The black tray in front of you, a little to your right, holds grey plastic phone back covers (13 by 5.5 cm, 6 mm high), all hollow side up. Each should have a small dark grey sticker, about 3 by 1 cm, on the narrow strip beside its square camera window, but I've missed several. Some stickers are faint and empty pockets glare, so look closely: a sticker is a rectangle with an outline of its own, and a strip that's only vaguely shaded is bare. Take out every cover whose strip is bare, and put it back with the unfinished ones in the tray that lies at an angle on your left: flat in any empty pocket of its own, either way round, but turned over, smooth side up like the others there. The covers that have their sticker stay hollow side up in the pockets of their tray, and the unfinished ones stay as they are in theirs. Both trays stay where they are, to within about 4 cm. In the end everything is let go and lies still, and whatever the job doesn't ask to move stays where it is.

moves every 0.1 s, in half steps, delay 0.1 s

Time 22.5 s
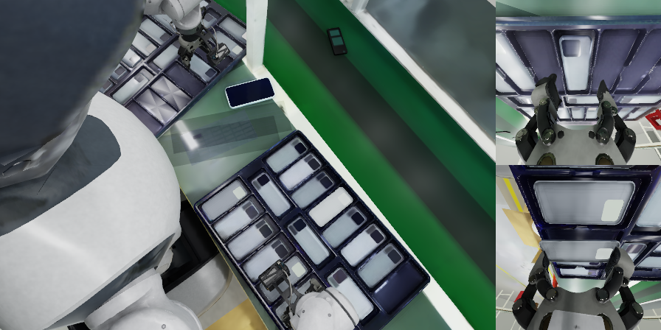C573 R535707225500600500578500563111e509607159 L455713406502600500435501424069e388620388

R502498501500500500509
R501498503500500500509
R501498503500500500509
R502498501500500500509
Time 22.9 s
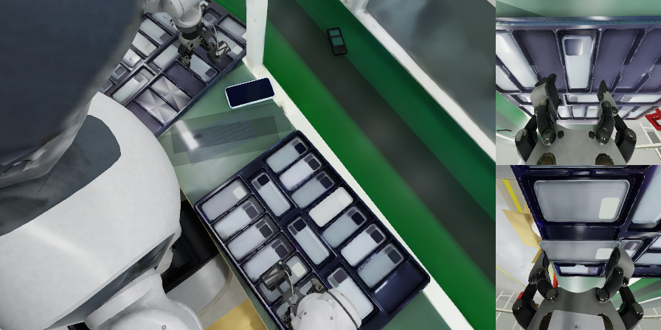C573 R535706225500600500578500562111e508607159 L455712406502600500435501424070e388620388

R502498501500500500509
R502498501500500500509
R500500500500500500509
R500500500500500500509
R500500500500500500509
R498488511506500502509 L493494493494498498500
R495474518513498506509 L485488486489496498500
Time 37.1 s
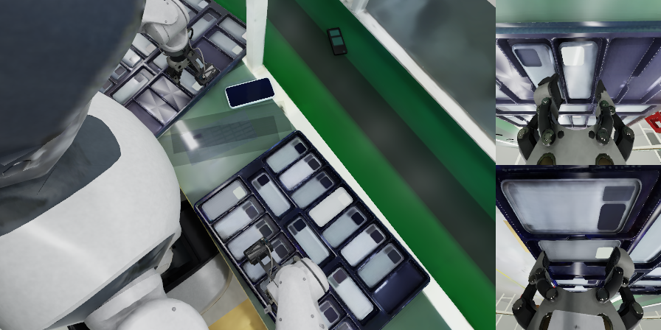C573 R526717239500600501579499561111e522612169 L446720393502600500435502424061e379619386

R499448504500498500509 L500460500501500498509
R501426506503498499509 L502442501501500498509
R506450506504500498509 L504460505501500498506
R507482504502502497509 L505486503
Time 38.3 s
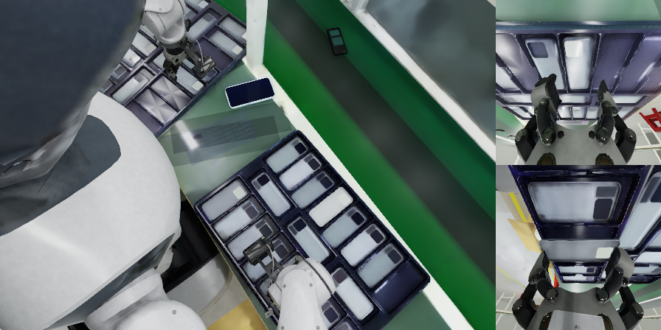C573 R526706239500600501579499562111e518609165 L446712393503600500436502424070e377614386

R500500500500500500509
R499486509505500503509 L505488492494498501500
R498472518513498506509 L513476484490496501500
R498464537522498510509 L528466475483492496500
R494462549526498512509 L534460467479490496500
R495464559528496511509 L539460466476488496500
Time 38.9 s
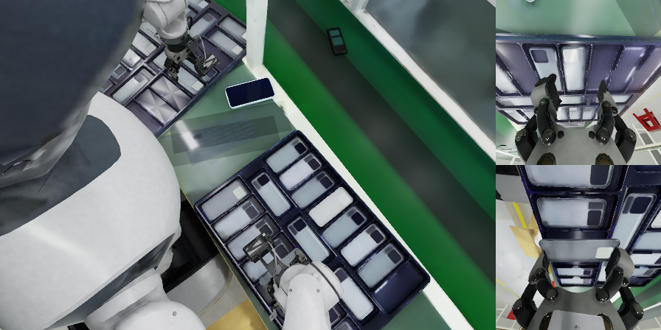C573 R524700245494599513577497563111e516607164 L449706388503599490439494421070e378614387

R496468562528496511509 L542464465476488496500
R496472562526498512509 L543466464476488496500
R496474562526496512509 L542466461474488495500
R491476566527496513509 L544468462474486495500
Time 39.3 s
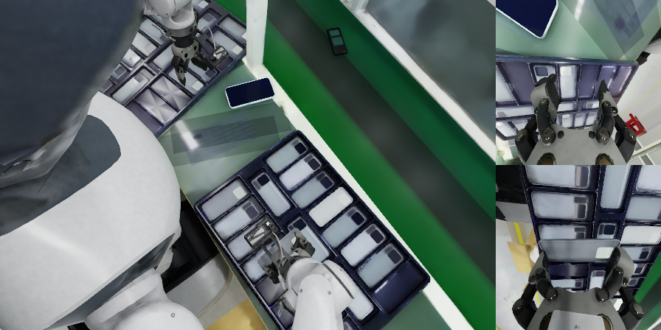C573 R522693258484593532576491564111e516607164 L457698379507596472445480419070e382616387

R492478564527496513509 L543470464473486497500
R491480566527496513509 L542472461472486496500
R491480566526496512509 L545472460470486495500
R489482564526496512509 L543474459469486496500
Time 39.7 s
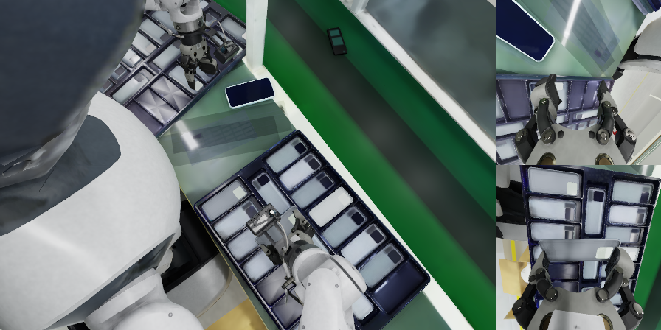C573 R520688271474583549576485564111e519609166 L466691370513588454453465419070e386618388

R486484565527494513509 L542474461469484496500e521504504
R486486565526494515509 L541476460469484496500e519504503
R484486564526496515509 L537480462469484499500
R483486566526496515509 L538482460468484498500
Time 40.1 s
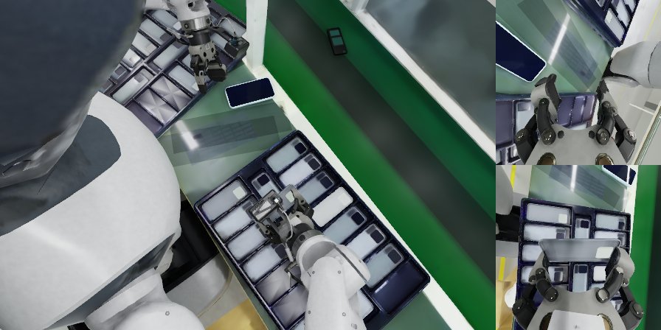C573 R518683285465568564575479563111e524611171 L475685361522574437460448425070e389620389

R482488565525494514509 L538484460469486496500
R482488565526494512509 L533488460468486498500
R481488566526496515509e519542536 L532488461466484497500
R479490565526496515509e517548540 L531490463468484498500
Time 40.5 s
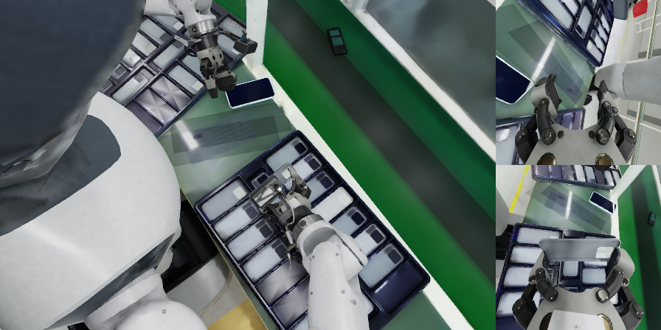C573 R515678298457551575575474561111e530616178 L483679352532557424466432435070e392624388

R479490565526496515509 L530492462468486498500
R476490566526494515509 L530492462466486497500
R478490567526494515509 L529494464468484498500
R476492566526494515509 L526496464468484498500
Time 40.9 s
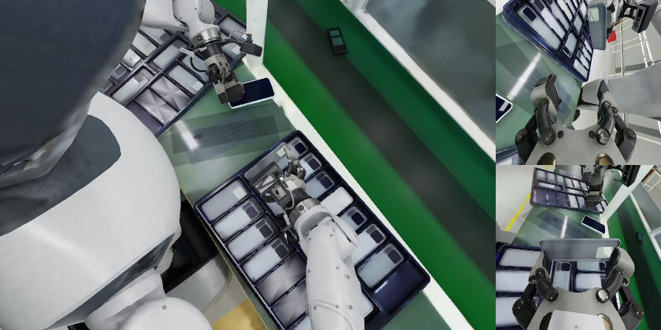C573 R512675311451531581576470557111e533625187 L490676345542537417470419449070e394629386

R475490567527496513509 L526496464466486497500
R473492566526496515509 L525498466468486498500
R472494558525494514509 L522500469471486500500
R481498540516496508509e493542541 L513502477480492501500e499532480
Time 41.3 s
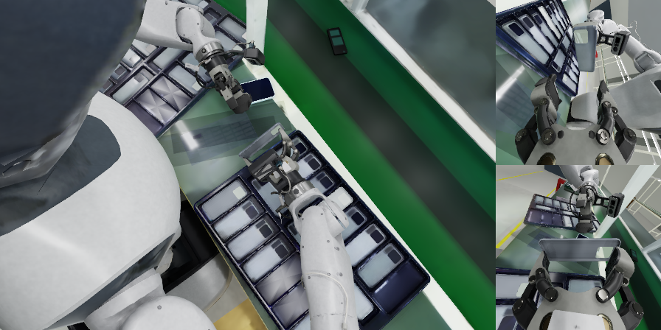C573 R508672323446510584578466553111e535633198 L496673338552516416472410466070e395635383

R484500532510498507509e490534529 L511502479481492500500e498534477
R486498529510498507509 L518498480479490499500
R485498526508498505509 L513502480481492500500
R490498520503500502509 L510502485491496499500
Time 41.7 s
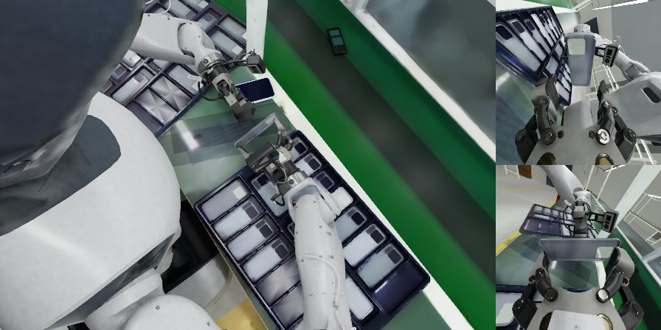C573 R505672330445500583578465552111e534640205 L499672334556504418473407477070e395640379

R490498515500500500509 L508502488
R492500512500500500509 L508502488
R492498512502500501509 L508502488e500514488
R492498512502500501509 L508502488e500516488
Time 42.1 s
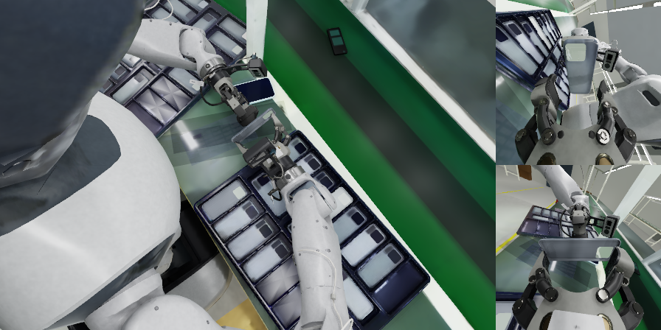C573 R503672333444499583578465552111e533641208 L501672332557502418473406479070e396643378

R492500512499500502509 L507500490
R493500510499500502509 L505500489499500502489
R493500510500500500509 L506500487499500502489
R496500507500500500509 L504502491500500500474
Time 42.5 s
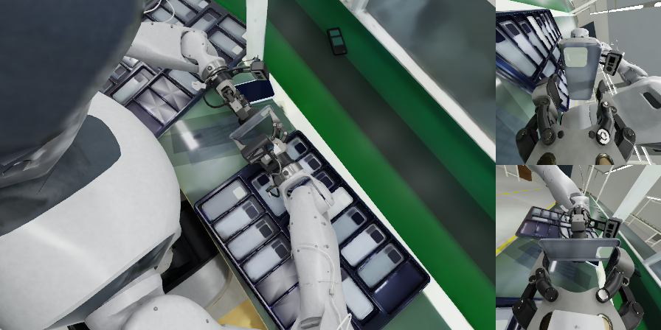C573 R502672335444499583578465552111e533642209 L503672330558502418473406479061e396644377

R498500503500500500509 L501502496500500500480
R499498502502500501509 L499504497500500500488
R499498502502500501509 L499504497500500500489
R499498502500500500509 L499504497499500502489
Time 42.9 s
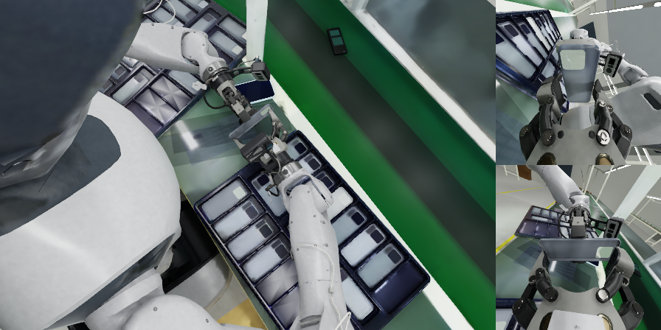C573 R502672335445500583578465552111e533642210 L503671330558501418473406479052e396644377

R497498501500500500509 L499504497
R497498501502500501509
R498498499502500501509
R500498500500500500509
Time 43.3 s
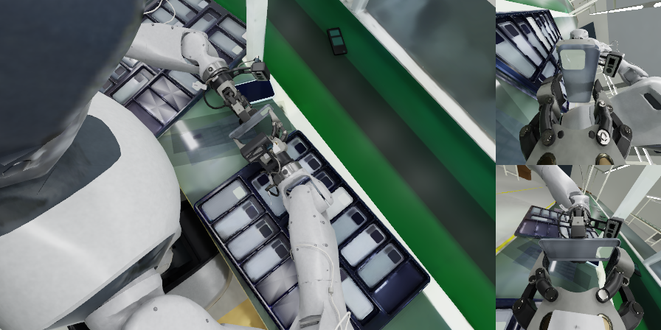C573 R502672335445499583578465552111e533642210 L503672330558501418473406479052e396644377

R499496502500500500509
R497496501500500500509
R498496499500500500509
R498496499502498501509
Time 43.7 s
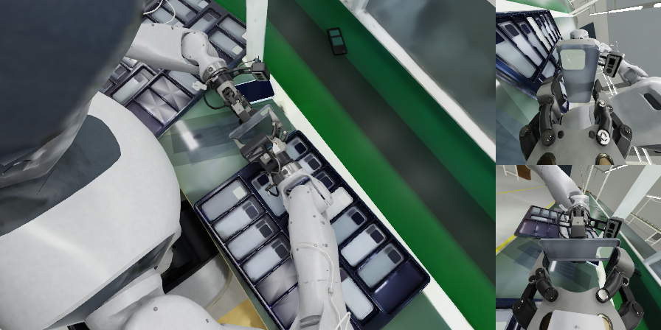C573 R502672335445500584578465552111e533642210 L503672330558501418473406479052e396644376

R499496502502498501509
R499498502500500500509
R499498502500500500509
R497498501500500500492
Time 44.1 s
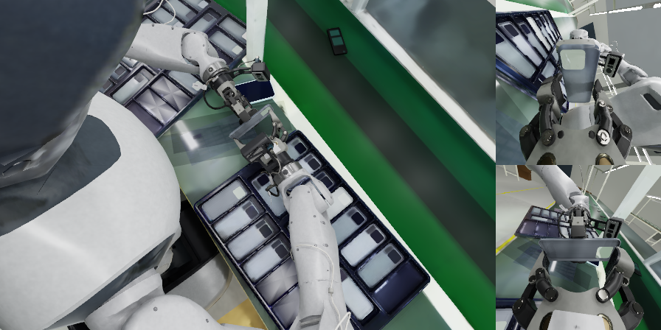C573 R502672335445500583578466552111e533642210 L503672330558501418473406479052e396645376

R497498501500500500492
R497498501502500501494
hold
hold
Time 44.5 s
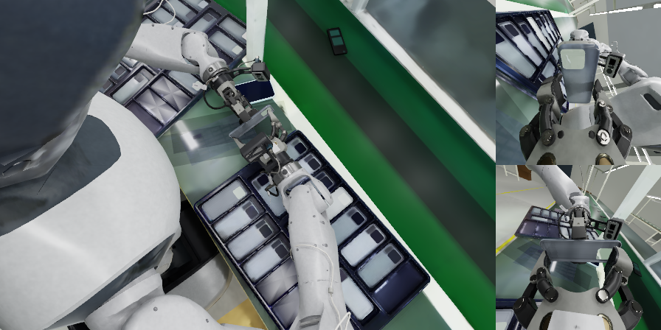C573 R502672335445499583578466552107e533642210 L503672330558501419473406479052e396644376

hold
R508500491 L490502512
R515500481 L480502523
R530508465490502493500 L468508541512504500490
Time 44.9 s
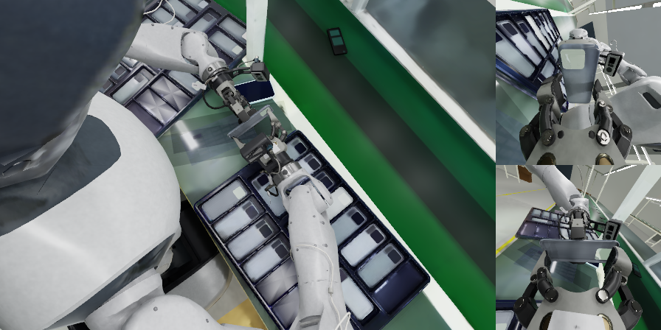C573 R502670334444497583578466552104e533641208 L501672331557501418473406480052e395643377

R544514455480504490500 L462508551522508503490
R551514452474506488500 L460506557531510504490
R550516454469506485500 L459506552535514501490e480470516
R550516454470506483500 L458506549535514501490e482474512
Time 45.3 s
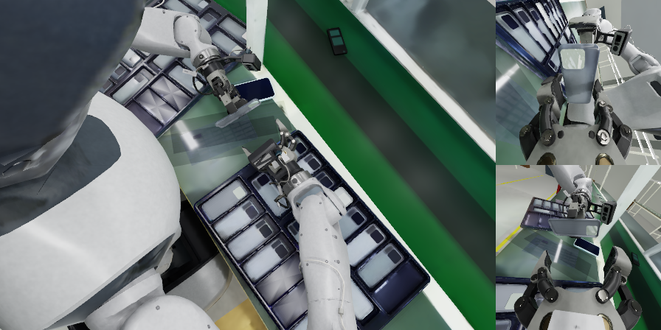C573 R508673327446513583577468555104e535636202 L493675338550516415473409467052e392638380

R551516455470506483500 L459506548532512502490
R553518456469506485500 L454512544532514502490
R552516457472506484500 L455512543533514500490
R552518457470506483500e498478475 L455512543535514501490
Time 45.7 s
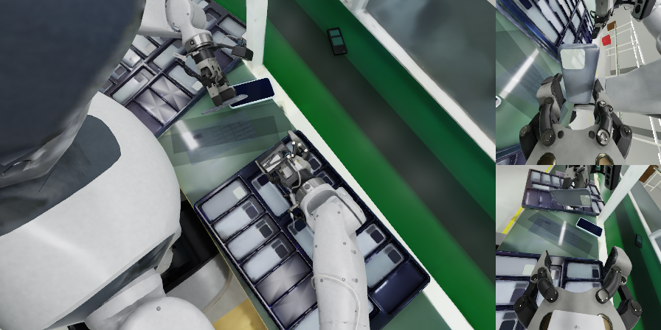C573 R517676320451536580576472559104e536628195 L483679346541537416471419450052e388632383

R552518457469506485500 L453512543534514503490
R552518460471506486500 L454512541534516503490
R552520460470506483500 L453516539534516503490
R552520460470506483500 L454516537533514500490
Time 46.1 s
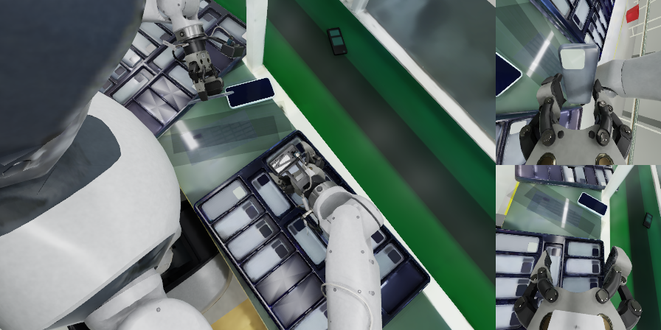C573 R526680313459557571575477562104e536624192 L473684354530558424467432435052e384626385

R550522461471504486500 L452516538535514501490
R551524462471504486500 L451518535534514503490
R556524462469506485500 L452518533532516502490
R552524465469506485500 L452520533532516502490
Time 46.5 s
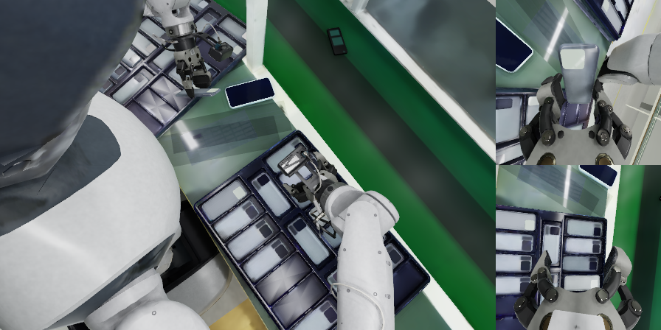C573 R535684306468574559575482564104e537620192 L462690361521576438460449424052e380619386

R552524465470506483500 L452522533534514503490
R550526464469506485500 L452522533533514505490
R550526464471504486500 L453522531531516504490
R549528465471504486500 L453524531532516502490
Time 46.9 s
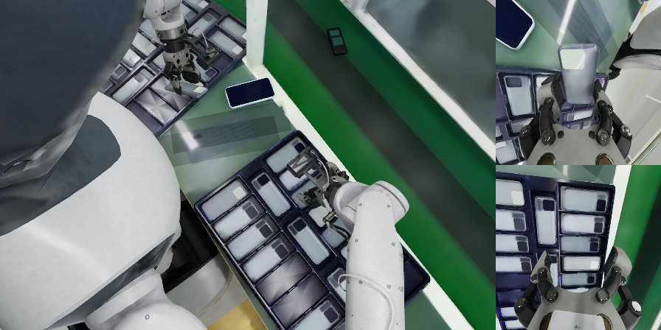C573 R544689299478588542575488564104e540617196 L452696368512589456452467419052e375613385

R548530467469506485500e515480531 L453526529533514505490
R547532469469506485500e515480536 L453528529533514505490
R546528470471504486500 L456528524528514504490
R530520479482502491500 L469516515517510504490
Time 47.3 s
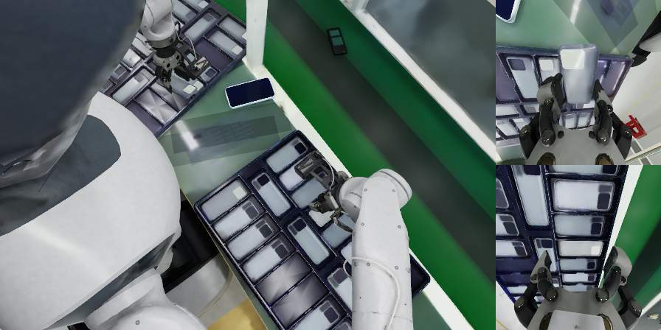C573 R553695293489597523577494564104e542615202 L443702375507597478444485418052e372607384

R525520483486502493500 L478514512515508503490
R526524479484504492500 L480516516518508502490
R525524480484504492500 L479516510513508502490
R517518485487502494500 L485510509509504501490
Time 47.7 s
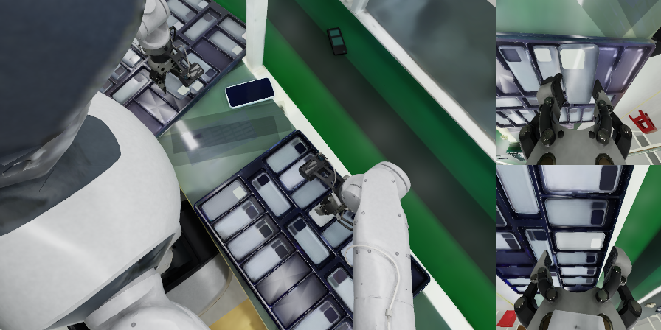C573 R557699291494599513577496563104e543614207 L438706378504599490439494421052e370605384

R515514488491502496500 L487508508508502503490
R512514489492502497500 L492506509507504500490
R512514489492502497500e505488515 L493506507507504500490
R510516488491502496500e505488515 L491506506506502502490
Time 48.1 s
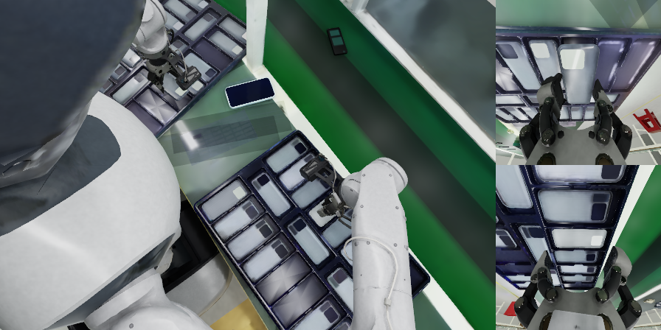C573 R559702290497600507577498563104e544615210 L436708379503600495437498422052e370605384

R512512489492502495500 L493508507506502502490
R508514491493502496500 L496508507506504502490
R508516491492502497500 L494508506506504502490
R507512490494502498500 L498504503
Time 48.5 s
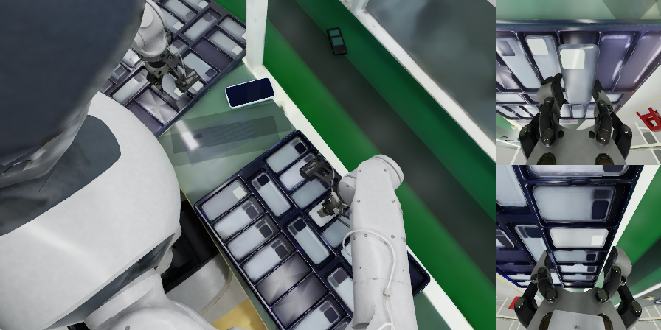C573 R560704289499600503578498563104e544613213 L434710381502600500436501424052e370605384

R505508492
R505506492
R504506491
R505506489
R505506489
R505504492
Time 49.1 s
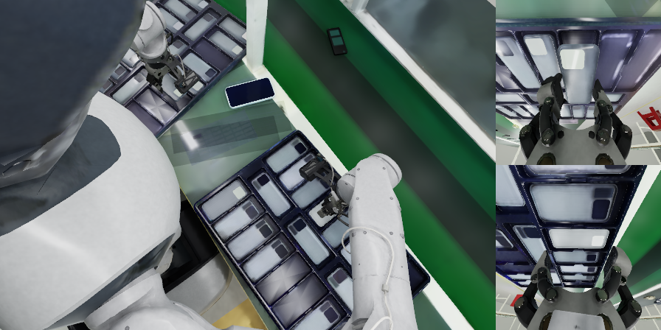C573 R560705289500600502578499562104e545614214 L434711381502600500435502424052e370605384

R503502495
hold
hold
hold
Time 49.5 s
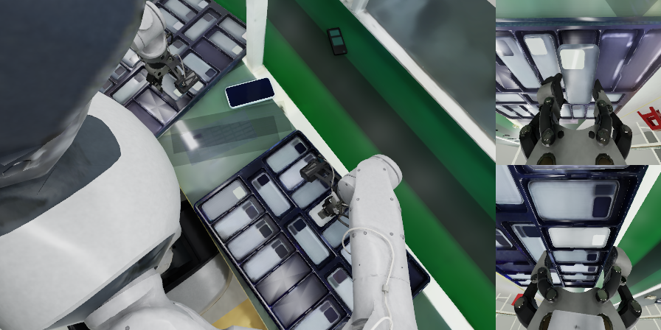C573 R561705288500600501578499562104e544614214 L434711381502600501435502424052e370606384

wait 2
R503518499 L500516500
R503536499 L498532499
R499544502500502500500 L496540495
R496542502 L496538495
R496532502 L498530496
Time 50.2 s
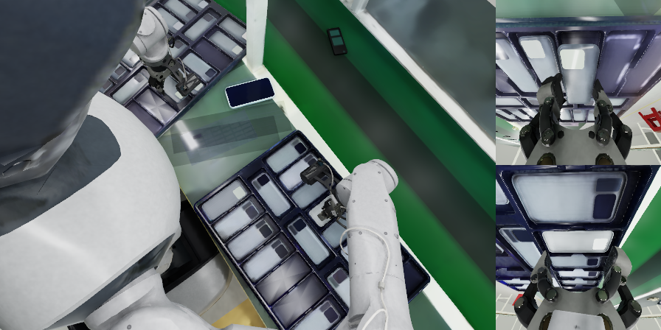C573 R562713288501600501579499561104e544617215 L434717382502600501435502424052e371609384

R496524502 L498524496
R497516505 L497516498
R497512505 L497512498
R498508503500500500509 L498508496500500500514
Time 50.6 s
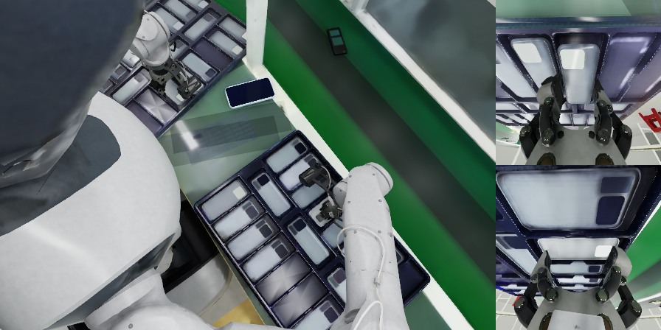C573 R562716287501600501579499561104e544619216 L434719382502600501435502424052e371612383

R498506503500500500509 L498504496498500499510
R498506503500500500514e503490509 L498502496498500499507
R498506503500500500512e503488509 L495502497
R499490504500500500509 L498492496
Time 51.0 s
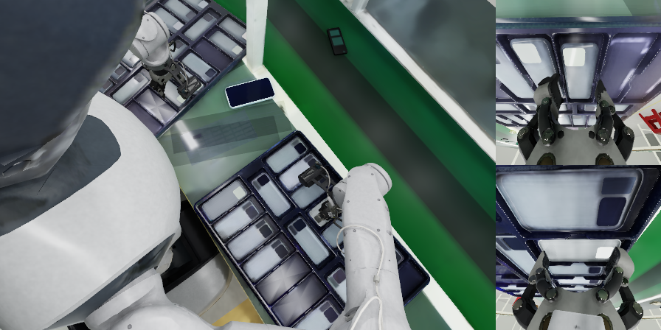C573 R562717287500600501579499561111e544618217 L434720382503600501435502424061e371611383

R499476504502500501509 L498482496
R498448503502500501509 L500460500500500500509
R501424503501500498509 L502442504500500500509
R505446508502498497509 L506460506501500498506
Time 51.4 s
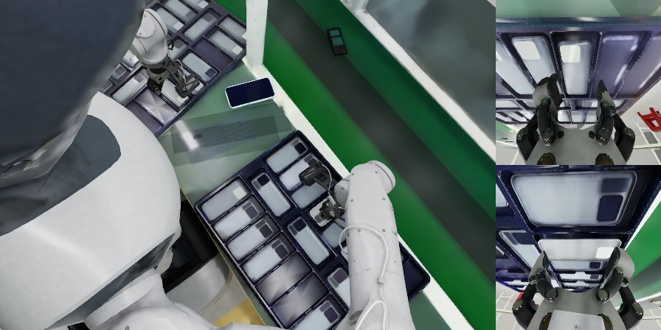C573 R561711287500600500579500561111e545615216 L433715380502600500435501424067e370608384

R503480507503498499509 L504486505
R499498502502500501509
R498498503502500501509
R498498503500500500509
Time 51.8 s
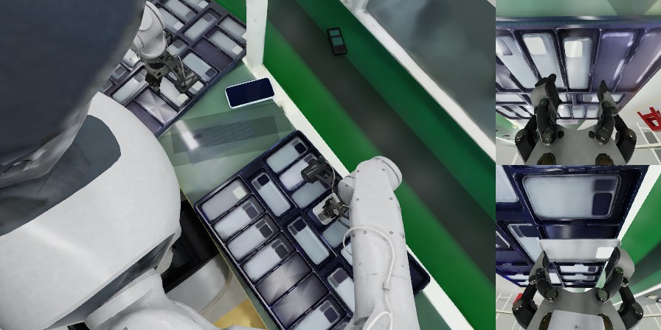C573 R562706288501600501579499561111e545612214 L434711381502600500435502424070e370605384

R498498503500500500509
R498498503500500500509
R498498503500500500509
R499498502500500500509
R500500500500500500509
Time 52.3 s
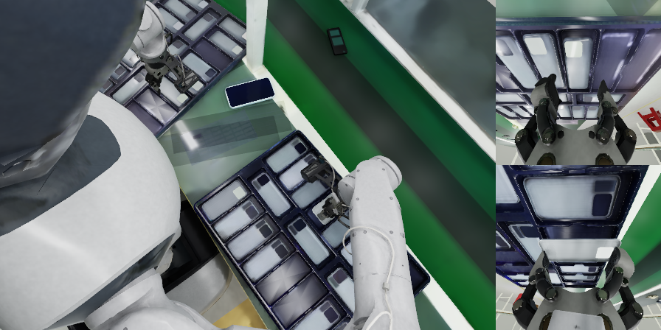C573 R561706288500600501579499561111e545612214 L434711381503600500435502424070e370605384

R500500500500500500509
R496488502507498504509 L507490493493496500500
R494476506513498506509 L514478485484492499500
R485466512521498509509 L530466484476488496500
R474460519527496513509 L539460480472486496500
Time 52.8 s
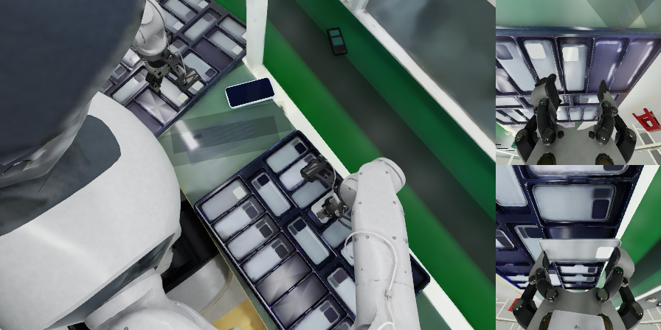C573 R559703289497600507578498562111e544612211 L435708377503600491438495422070e370605384

R464462522529496514509 L549460480470484495500
R464466522530498512509 L552464479470484495500
R459470523529496514509 L553466477468484494500
R459474523528496516509 L553468477468484494500
